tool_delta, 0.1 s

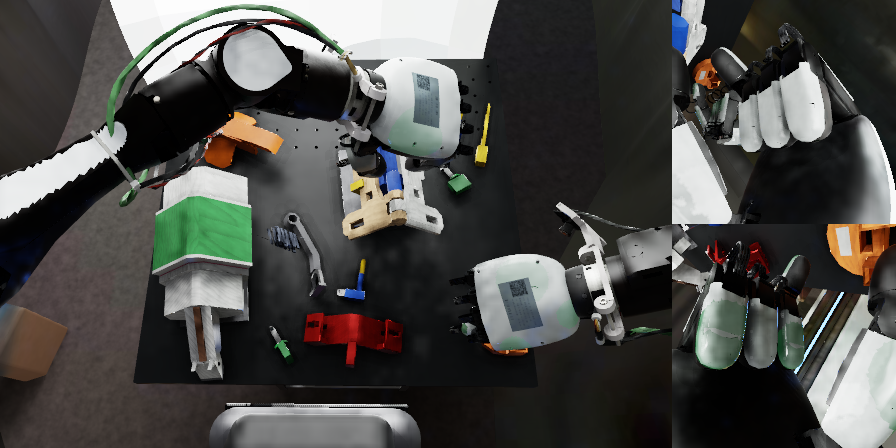R 182 655 154, -1 96 -27, 100 1 3, 51, tips 39 109 70, 43 36 80, 23 76 1, 39 72 -12, 53 71 -25. L 55 557 309, 3 93 -37, 100 0 9, 21, tips 34 -96 75, 36 -53 81, 15 -76 10, 30 -76 -4, 44 -76 -15. Camera 700, -2 92 39, 100 3 0

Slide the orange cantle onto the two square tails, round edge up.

R500500503500499501507t500500500i500500500 L500500500500500500506t500500500i500500500
